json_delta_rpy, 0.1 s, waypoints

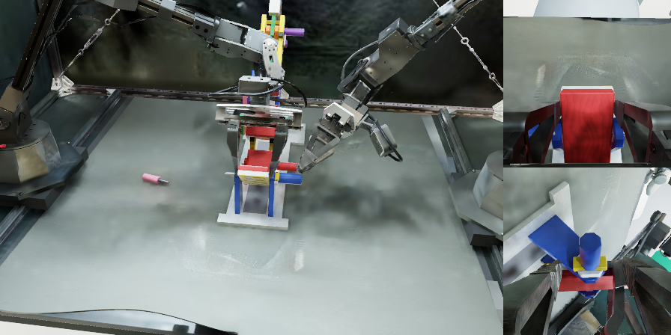R -15 -87 102, -61 50 -61, -71 -1 71, 44. L -55 -3 110, -71 2 -71, 1 100 2, 51. Camera -745 -87 587, 82 11 -56, 13 -99 0

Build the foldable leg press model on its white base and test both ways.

{"right": {"position": {"x": 4.6, "y": -6.4, "z": 3.6}, "rotation": {"roll": -0.2, "pitch": 0.0, "yaw": -0.2}}, "left": {"position": {"x": -0.1, "y": -0.2, "z": -0.3}, "grip": 0.17}}
